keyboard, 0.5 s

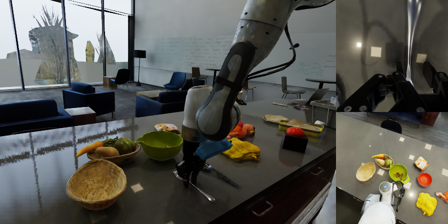R 103 430 614, 0 100 -1, -77 0 -64, 36. Camera 446, 1 27 96, 100 -5 0

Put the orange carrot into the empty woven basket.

> a36 r78 w13 k2 e11 j3 x1
